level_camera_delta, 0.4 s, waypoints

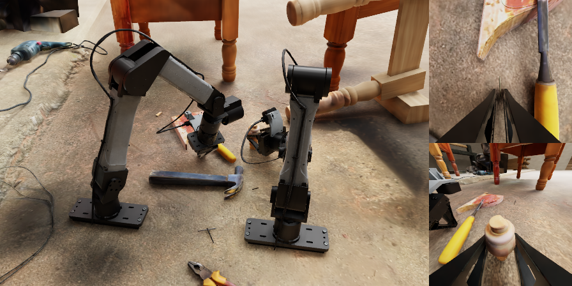R 124 638 972, -64 21 74, 76 1 65, 42. L -49 683 937, -20 92 34, 86 0 51, 15. Camera 697, -1 57 82, 100 1 0

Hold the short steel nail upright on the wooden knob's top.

R500500500500500500458 L498503500501498499492
